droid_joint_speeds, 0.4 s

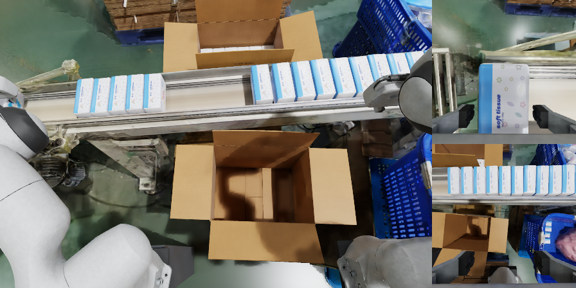R joints 0 -38 1 -158 0 120 45, 332 -327 325, 0 -1 -100, 1 -100 1, 78. L joints 38 71 9 -52 -12 119 92, 574 848 34, -1 -6 -100, 0 -100 6, 78. Camera 49 80 906, 35 1 -94, -4 -100 -3

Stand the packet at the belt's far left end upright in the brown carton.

[0.00, 0.00, 0.00, 0.00, 0.00, 0.00, 0.00, 0.00, 0.00, 0.01, 0.00, 0.01, 0.01, 0.00, 0.01, 0.44]
